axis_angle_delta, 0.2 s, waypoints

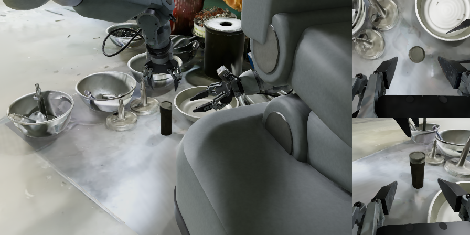R 302 104 106, 22 90 -38, 97 -24 0, 70. L 323 194 168, 29 -16 -94, -48 -88 0, 68. Camera -673 483 730, 80 -26 -54, -31 -95 0

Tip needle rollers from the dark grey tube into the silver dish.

right position: 0.1 0.8 -0.5; rotation: 0.03 -0.13 0.99 1.0; gripper: 7.0
left position: -0.2 0.1 -0.1; rotation: 0.68 0.17 -0.71 0.8; gripper: 6.8
